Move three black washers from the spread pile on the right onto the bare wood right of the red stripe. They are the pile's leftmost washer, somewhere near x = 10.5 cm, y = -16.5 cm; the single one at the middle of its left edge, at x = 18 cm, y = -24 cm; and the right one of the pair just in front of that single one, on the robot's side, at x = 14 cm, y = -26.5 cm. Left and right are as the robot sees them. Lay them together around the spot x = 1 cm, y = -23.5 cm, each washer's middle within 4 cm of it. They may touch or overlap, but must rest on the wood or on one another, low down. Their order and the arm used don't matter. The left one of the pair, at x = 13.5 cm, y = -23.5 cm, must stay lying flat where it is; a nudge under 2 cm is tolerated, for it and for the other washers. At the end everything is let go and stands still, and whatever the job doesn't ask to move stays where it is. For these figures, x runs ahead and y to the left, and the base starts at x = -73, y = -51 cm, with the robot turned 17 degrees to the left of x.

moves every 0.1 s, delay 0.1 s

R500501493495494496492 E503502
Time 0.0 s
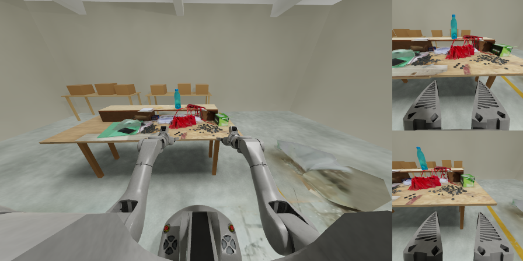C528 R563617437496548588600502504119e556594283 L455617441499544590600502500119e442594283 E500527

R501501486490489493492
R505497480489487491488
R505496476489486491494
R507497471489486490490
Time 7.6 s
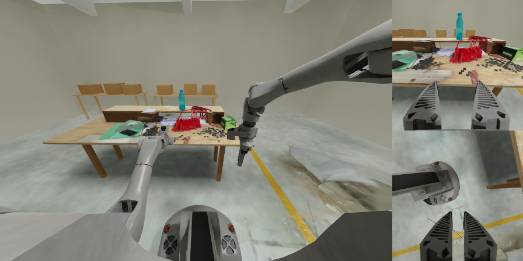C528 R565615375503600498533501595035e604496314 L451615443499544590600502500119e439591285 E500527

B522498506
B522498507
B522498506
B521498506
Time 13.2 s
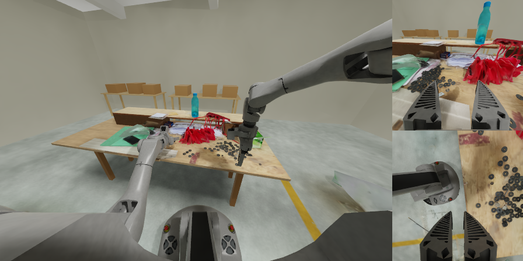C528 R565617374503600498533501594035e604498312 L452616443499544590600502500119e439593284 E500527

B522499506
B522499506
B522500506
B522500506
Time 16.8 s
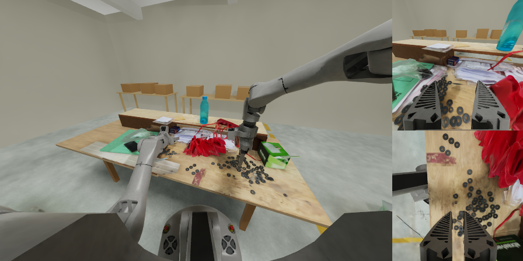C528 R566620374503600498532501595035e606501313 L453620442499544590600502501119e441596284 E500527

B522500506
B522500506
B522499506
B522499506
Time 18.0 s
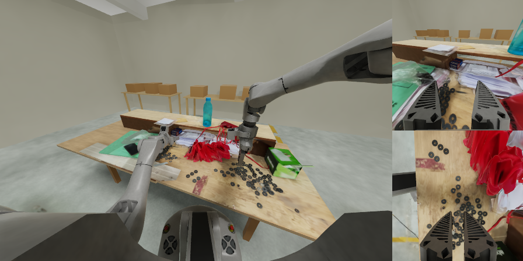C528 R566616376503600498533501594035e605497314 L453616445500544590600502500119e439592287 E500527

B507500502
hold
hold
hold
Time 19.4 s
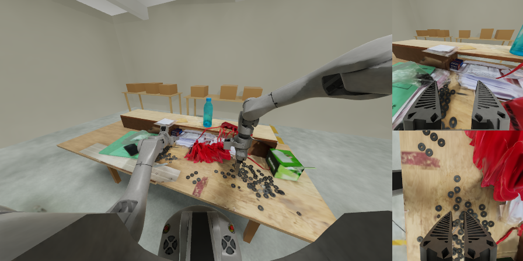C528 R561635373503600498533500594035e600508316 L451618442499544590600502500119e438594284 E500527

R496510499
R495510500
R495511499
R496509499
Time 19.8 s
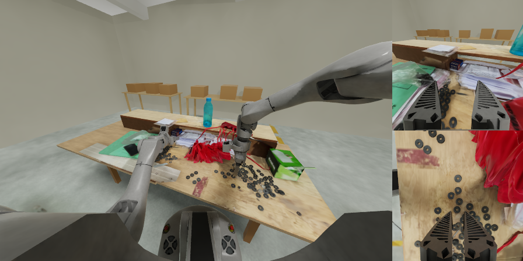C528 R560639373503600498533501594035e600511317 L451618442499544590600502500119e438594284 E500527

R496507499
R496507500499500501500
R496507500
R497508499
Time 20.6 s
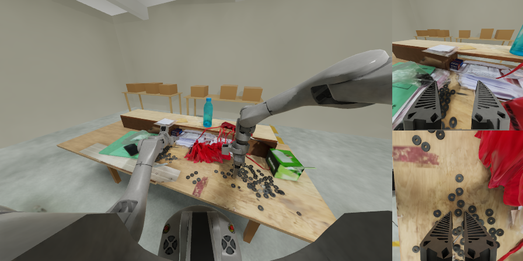C528 R559643372503600497533502594035e599514318 L451618442499544590600502500119e438594284 E500527

R498501501
hold
hold
hold
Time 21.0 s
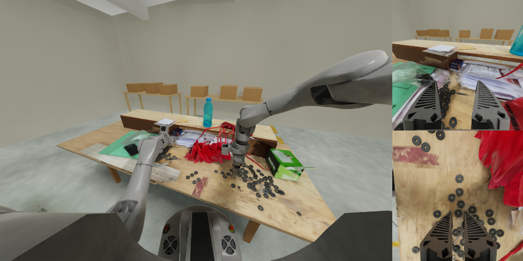C528 R559643372503600497533502594035e599514318 L451618442499544590600502500119e438594284 E500527

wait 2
R501502501
R502504501
R502505501
R501504500
R501503500
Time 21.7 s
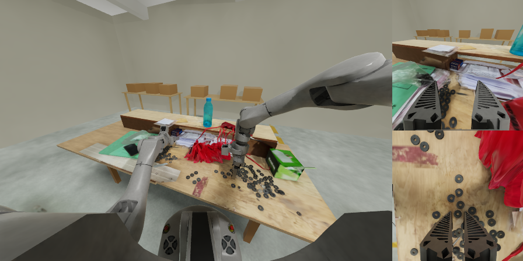C528 R559644372502600497533502594035e599515318 L451618442499544590600502500119e438594284 E500527

R501502500
hold
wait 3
R501500500501500500492
R501500499501500500492
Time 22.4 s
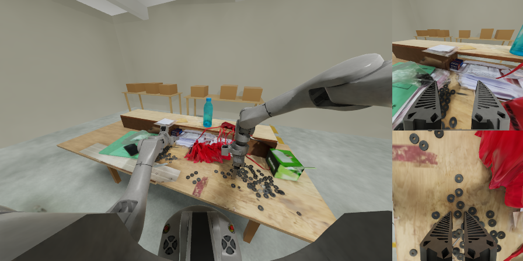C528 R559645373502600498533501594034e598515318 L451618442499544590600502500119e438594284 E500527

R500500499500500500484
R501500500500500500484
R501500500500500500487
R501500499500500500492
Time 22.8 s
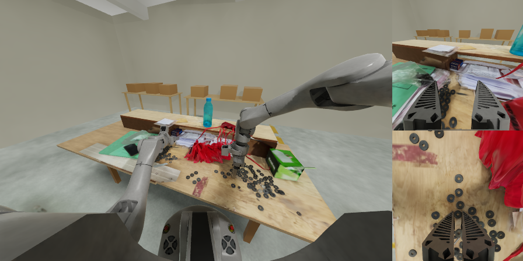C528 R559645373502600498533501595022e599515318 L451618442499544590600502500119e438594284 E500527

R501500499500500500492
R501496500500500500492
R501492500
R500493500
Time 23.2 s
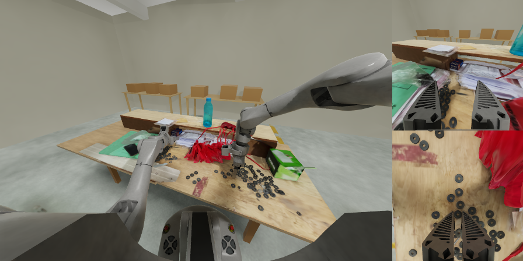C528 R559644373502600499532501595022e599515318 L451618442499544590600502500119e438594284 E500527

R501497499
R501499498
R501499498
hold
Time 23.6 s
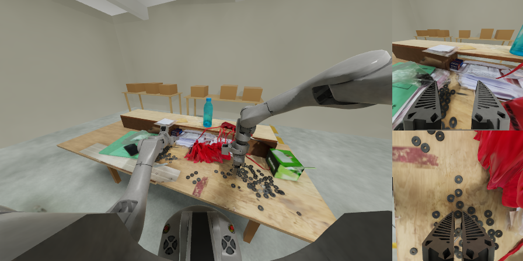C528 R559643373502600499532500595022e599514318 L451618442499544590600502500119e438594284 E500527

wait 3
R492495491
R483490483
R474488481
R472491480
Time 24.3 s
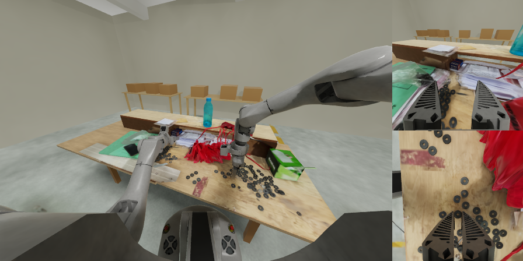C528 R555641368503600498533501594022e599512318 L451618442499544590600502500119e438594284 E500527

R475494481
R475497480
R472498478
R475500479
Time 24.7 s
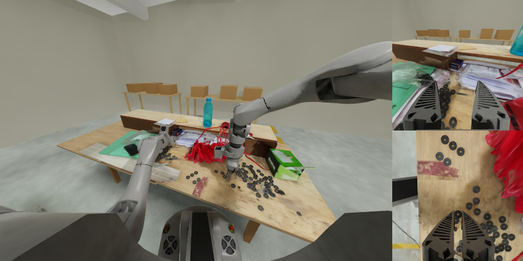C528 R545638359502600499533501594022e597511319 L451618442499544590600502500119e438594284 E500527

R478503481
R479503483
R481503484
R488502490
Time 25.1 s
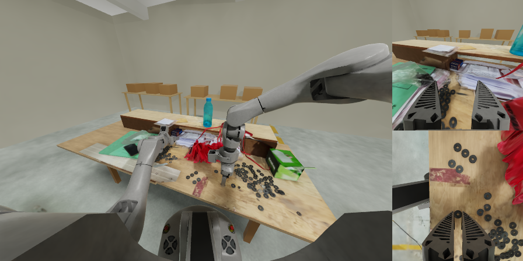C528 R537638352502600499533501594022e594512320 L451618442499544590600502500119e438594284 E500527

R490503492
R490505493
R489505492
R489505493
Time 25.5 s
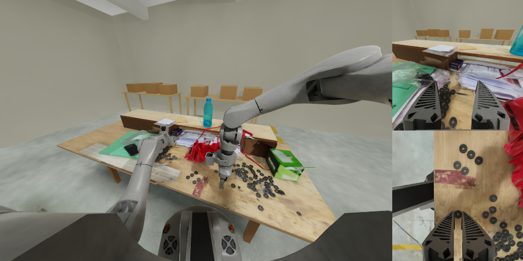C528 R534640349503600498533501594022e592513321 L451618442499544590600502500119e438594284 E500527

R490504495
R491505497
R492506498
R493507498
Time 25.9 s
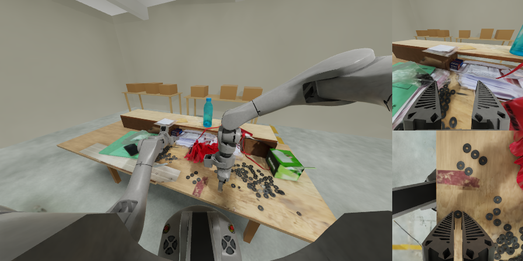C528 R532641347503600498532501595022e591514322 L451618442499544590600502500119e438594284 E500527

R493506499
R494504500e495500502
R496502501
R497500502
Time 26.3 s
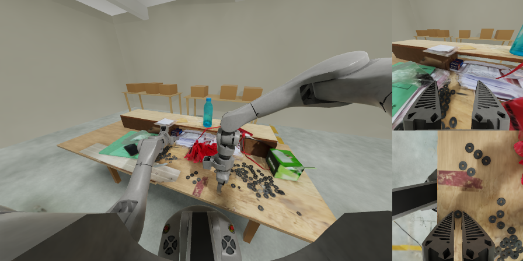C528 R531643346503600498532501595022e590515323 L451618442499544590600502500119e438594284 E500527

R497500501
R497500501
R498500501
hold
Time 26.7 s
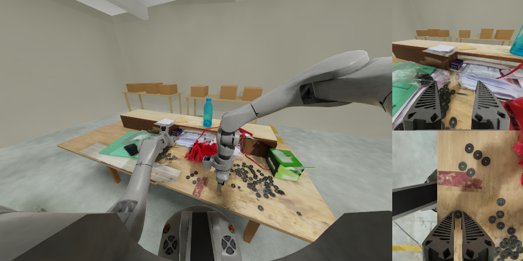C528 R531643347503600498532501595022e590514323 L451618442499544590600502500119e438594284 E500527

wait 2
R500502500
R500503500
R500504500
R501504499
R501504499499500500514
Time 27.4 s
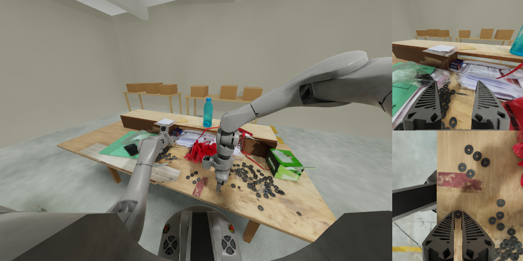C528 R530643347502600498533501595022e590514323 L451618442499544590600502500119e438594284 E500527

R501503499499500500514
R501502500499499499511
R502502500
R503502500
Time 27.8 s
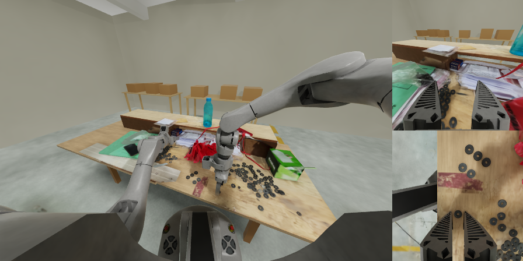C528 R530644347502600497533502594034e589515323 L451618442499544590600502500119e438594284 E500527

R502501499
hold
hold
hold
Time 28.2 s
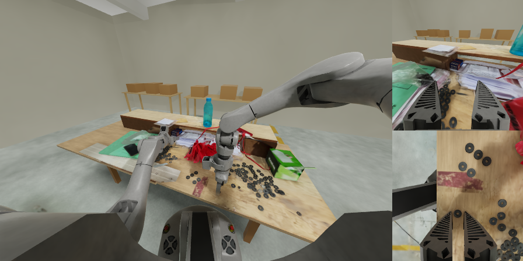C528 R530644347503600497532502595034e589515323 L451618442499544590600502500119e438594284 E500527

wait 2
R504491506
R508481511
R515482523
R520489531
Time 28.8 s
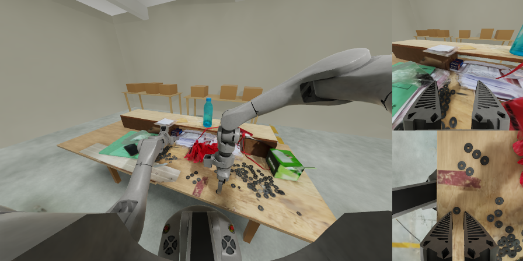C528 R533641348503600496531503595034e590513322 L451618442499544590600502500119e438594284 E500527

R522494529
R521496529
R520497531
R520498532
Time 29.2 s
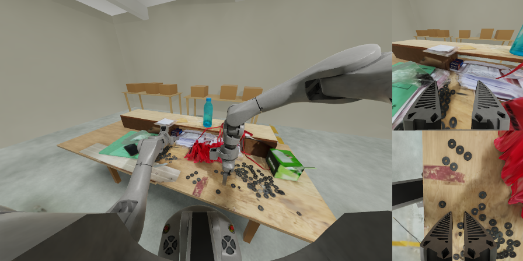C528 R542639359504600496531502595034e593512321 L451618442499544590600502500119e438594284 E500527

R520498532
R521498532
R518497529
R516498526
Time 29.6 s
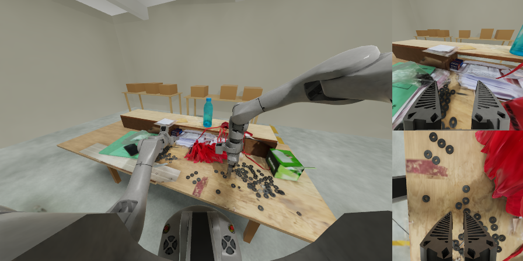C528 R551639371503600496532502595034e594512321 L451618442499544590600502500119e438594284 E500527

R514499524
R512501520
R506501511
R505503508
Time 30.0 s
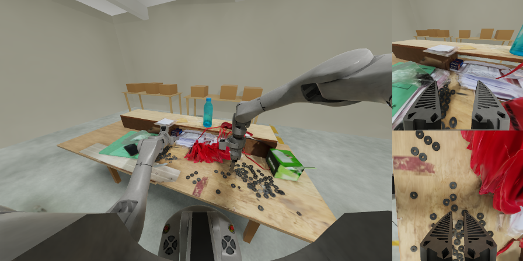C528 R556638379503600497532502595034e594513321 L451618442499544590600502500119e438594284 E500527

R505505509
R506506509
R504505507
R503503506
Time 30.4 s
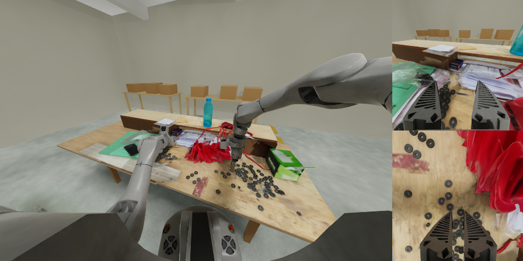C528 R559640382503600497532502595034e593515321 L451618442499544590600502500119e438594284 E500527

R501504504
R501506503
R501507502
R501507502
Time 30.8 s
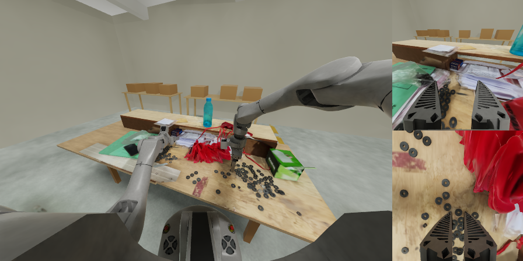C528 R560642384503600497532502595034e593516322 L451618442499544590600502500119e438594284 E500527

R500505501
R499502500
hold
hold
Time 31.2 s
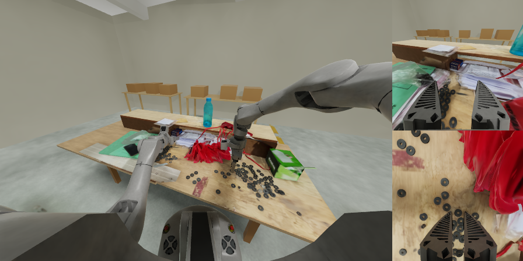C528 R560643384503600497532502595034e592517322 L451618442499544590600502500119e438594284 E500527

R499503501501500501500
R499505502
R499505501
R499504501
R499502501
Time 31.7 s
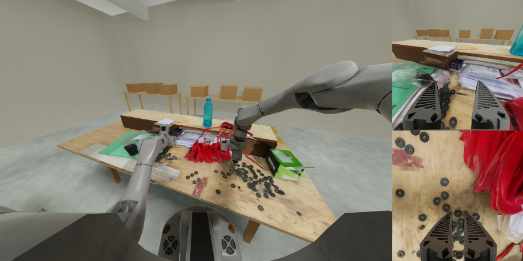C528 R560644384503600497532502595034e593518322 L451618442499544590600502500119e438594284 E500527

R499502502
R499501502
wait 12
R499501501501500501492
R499501501501500501492
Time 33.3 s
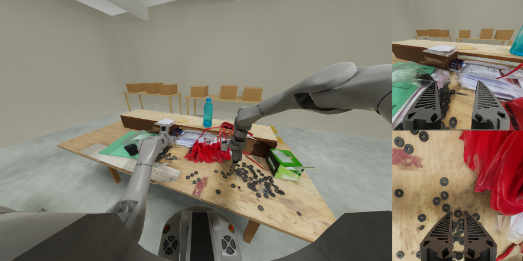C528 R560645384502600498532501595033e593518322 L451618442499544590600502500119e438594284 E500527

R498500500500500500484
R499499501500500500484
R499499501500501500486
R499500500500501500492
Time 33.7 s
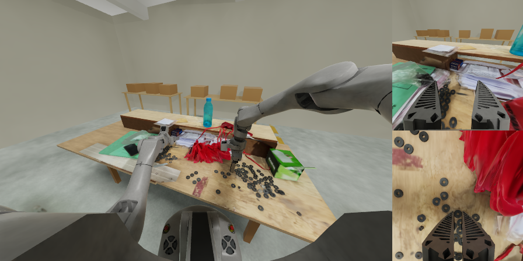C528 R560645384502600498532501595022e593518322 L451618442499544590600502500119e438594284 E500527

R499500500500501501492
R498496500500500501492
R498492500
R498492501
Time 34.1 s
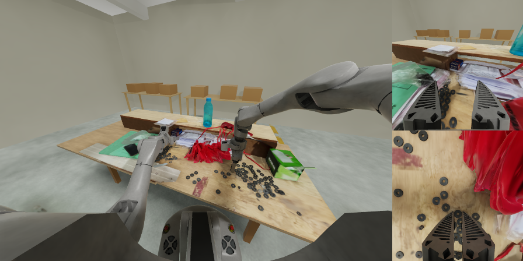C528 R560644384503600498532501595022e593518321 L451618442499544590600502500119e438594284 E500527

R499495501
hold
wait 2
R499495488
R498491475
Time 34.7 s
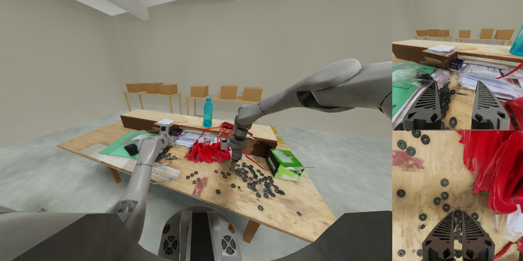C528 R559643383502600498532501595022e594516321 L451618442499544590600502500119e438594284 E500527

R495490469
R491490469
R489491473
R481492478
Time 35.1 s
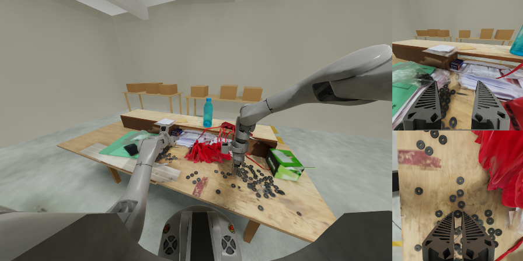C528 R557640371502600497532502595022e599512318 L451618442499544590600502500119e438594284 E500527

R474495480
R475498482
R477500483
R478502484
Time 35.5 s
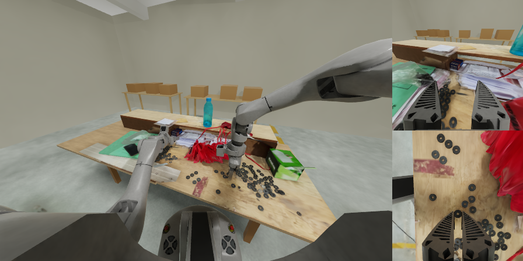C528 R548638363502600498533501595022e598510318 L451618442499544590600502500119e438594284 E500527

R481502485
R489502491
R491504493
R490505493
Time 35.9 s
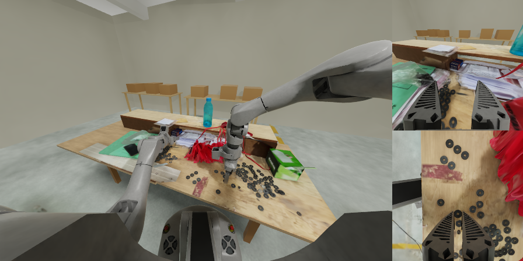C528 R542639358502600498532501595022e596511319 L451618442499544590600502500119e438594284 E500527

R490505492
R492504494
R493504495
R494505496
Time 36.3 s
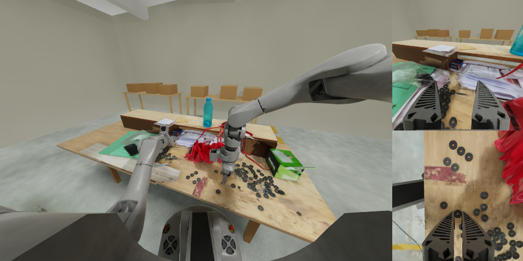C528 R539640356502600498532501595022e594512320 L451618442499544590600502500119e438594284 E500527

R496506497
R496506498
R495506499
R496504500
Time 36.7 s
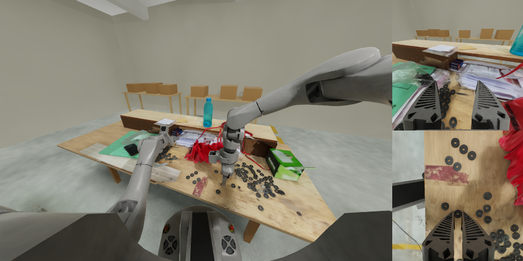C528 R539642355503600498532501595022e594513321 L451618442499544590600502500119e438594284 E500527

R496502501
R496500501
R496500501
R496500501
R496500502
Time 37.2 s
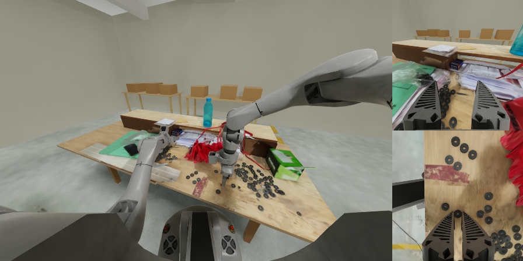C528 R538643355503600498532501595022e593514321 L451618442499544590600502500119e438594284 E500527

R498501501
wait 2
R500501501
R500503501
R500504500
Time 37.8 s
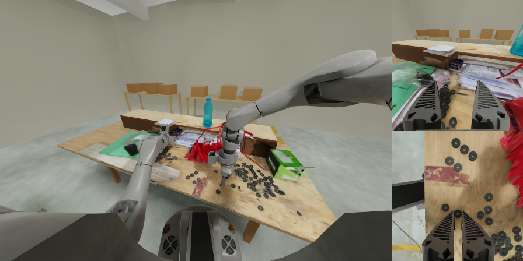C528 R538643355502600498532502595022e593514321 L451618442499544590600502500119e438594284 E500527

R500503501
R500502501500501499514
R501501501500501500514
R502500499500500500511
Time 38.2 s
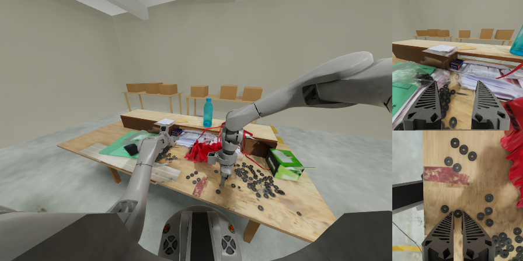C528 R537644355502600498533501594029e593515321 L451618442499544590600502500119e438594284 E500527

R502500499
hold
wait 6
R500490506
R499481513
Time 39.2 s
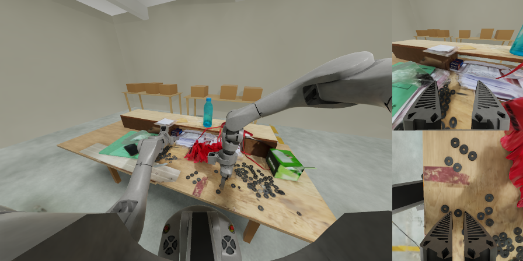C528 R537643355502600498533502594034e593514322 L451618442499544590600502500119e438594284 E500527

R497484528
R493491537
R492495534
R491499529
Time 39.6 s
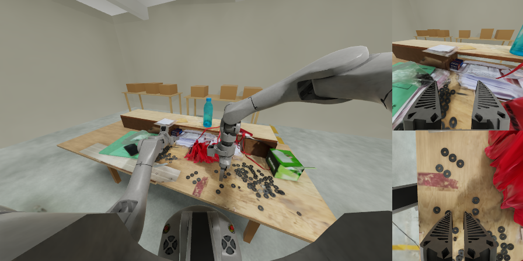C528 R537638366503600498533501594034e589512323 L451618442499544590600502500119e438594284 E500527

R491501528
R492503524
R495504512
R496505509
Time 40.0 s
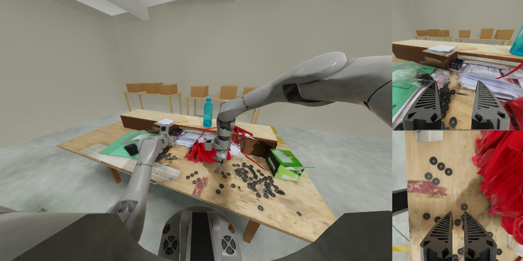C528 R534638376502600498533501594034e582514325 L451618442499544590600502500119e438594284 E500527

R497507510
R497507510
R497507507
R497505506
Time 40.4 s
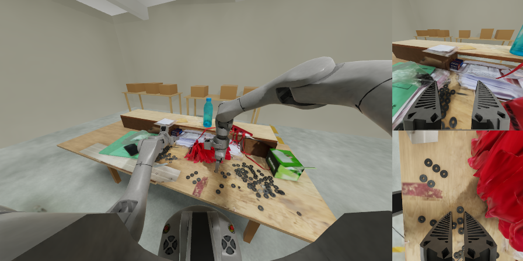C528 R534639380502600498533501594034e579516326 L451618442499544590600502500119e438594284 E500527

R498507503
R498508502
R498509501
R498509501
